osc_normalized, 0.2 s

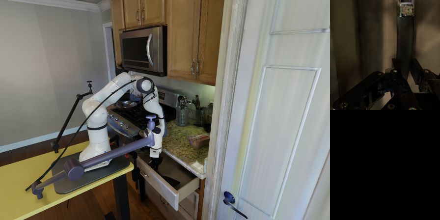R 354 -103 -141, -1 6 -100, 100 4 -1, 23. Camera -232 -983 725, 57 74 -34, 79 -61 0

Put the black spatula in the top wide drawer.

[0.000, 0.000, 0.000, 0.000, 0.000, 0.000, 0.99]
